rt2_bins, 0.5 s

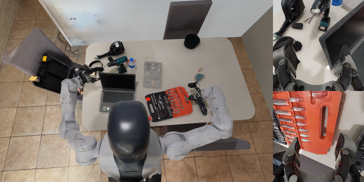R 357 -521 72, 7 35 -93, 22 -92 -33, 80. L 577 278 199, 58 -70 -41, -77 -64 0, 91. Camera 55 -39 1241, 32 -1 -95, -5 -100 -1

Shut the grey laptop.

0 129 128 109 128 127 128 86 128 119 125 128 128 128 65
